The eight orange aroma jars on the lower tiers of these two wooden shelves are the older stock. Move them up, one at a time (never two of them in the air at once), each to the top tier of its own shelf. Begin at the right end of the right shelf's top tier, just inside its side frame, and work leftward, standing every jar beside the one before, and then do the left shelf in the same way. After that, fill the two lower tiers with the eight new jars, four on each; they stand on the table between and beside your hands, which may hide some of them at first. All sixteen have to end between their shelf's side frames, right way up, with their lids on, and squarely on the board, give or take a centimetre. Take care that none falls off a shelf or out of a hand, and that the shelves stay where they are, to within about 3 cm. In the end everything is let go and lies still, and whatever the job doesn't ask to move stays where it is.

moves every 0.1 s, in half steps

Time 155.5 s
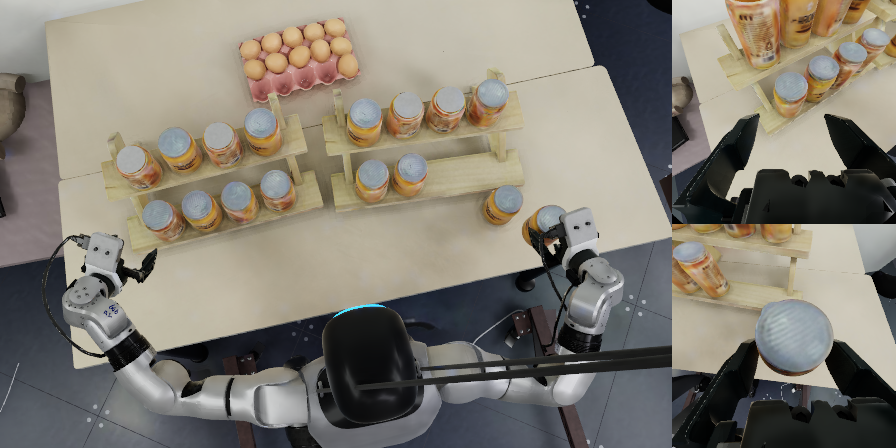C576 R597778319473561575594500533064e592763250 L411775309527561574594499466074e433756247

R498492502
R500494502
R500496502
hold
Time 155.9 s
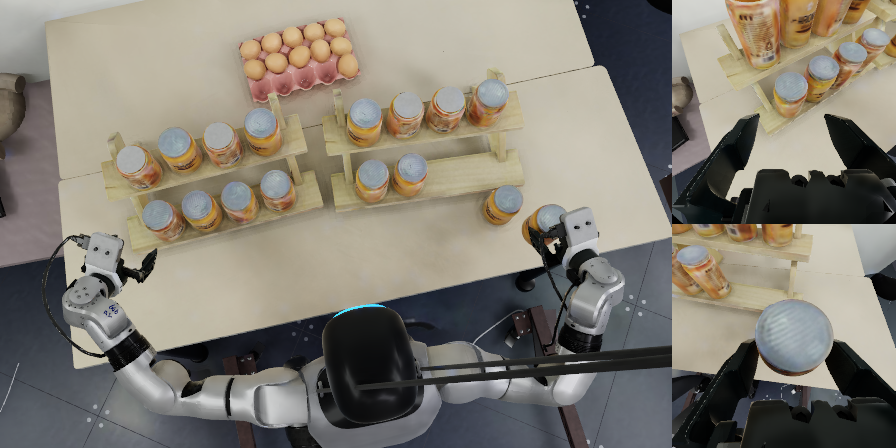C576 R597777320473560575594500534064e592763250 L411775309527561574594499466074e433756247

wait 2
R476496518500492500490
R452494537500486500490
R433498548498480502490
R456508528496488501490
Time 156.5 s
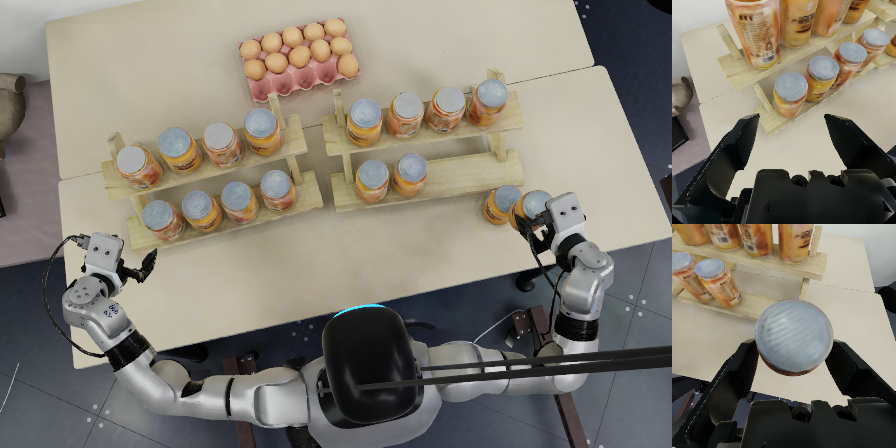C576 R589775326466559573591499542064e593762256 L411775309527561574594499466074e433756247

R456508528494488501490
R450504537496486499490
R436500546498482502490
R436506544496482501490
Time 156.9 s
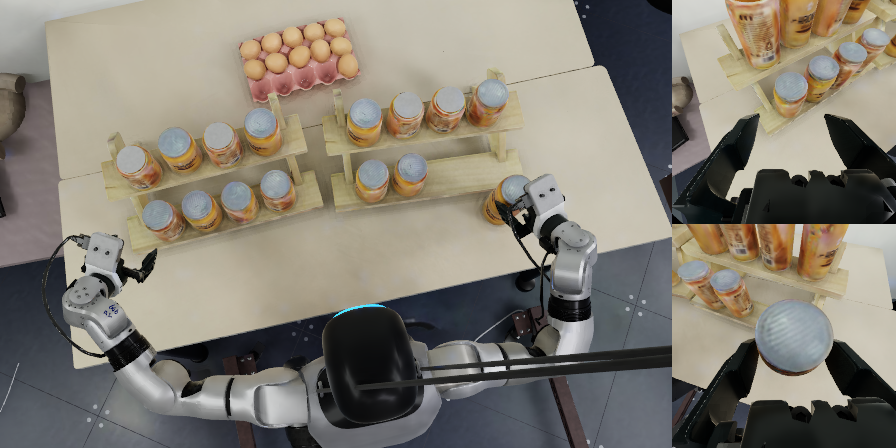C576 R579774333459559570586499551064e592760263 L411775309527561574594499466074e433756247

R436508546496482499490
R436508546496480499490
R438526543494480499490
R443544542494480499490
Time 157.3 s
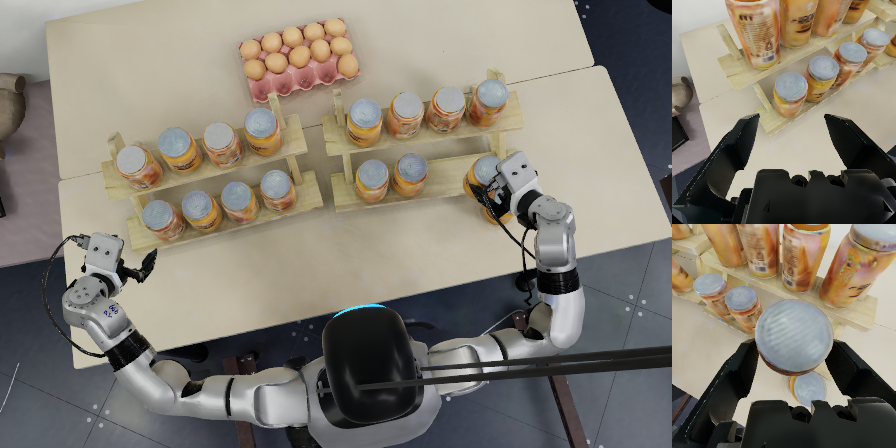C576 R569773341452559565580499560064e590757272 L411775309527561574594499466074e433756247

R445554538494482499490
R454560536496484497490
R467556530499486496490
R474548525499486496490
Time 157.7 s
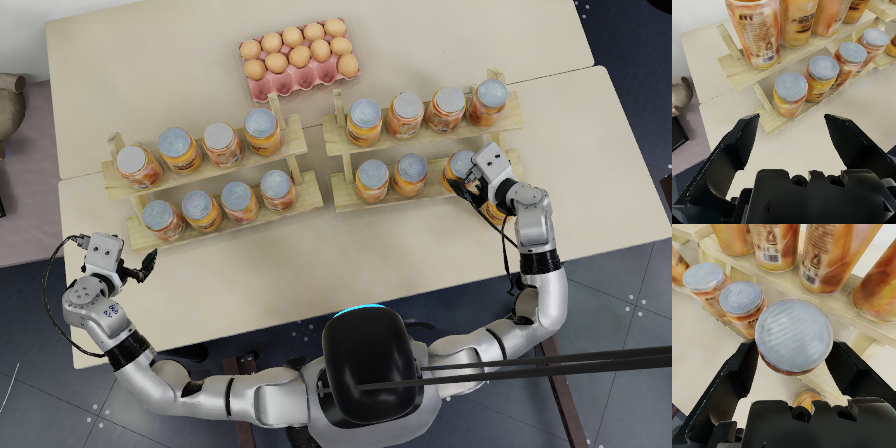C576 R559784348444560557573502569064e586761279 L411775309527561574594499466074e433756247

R482528519501490496490
R484520517503494496490
R482516517
R480512516
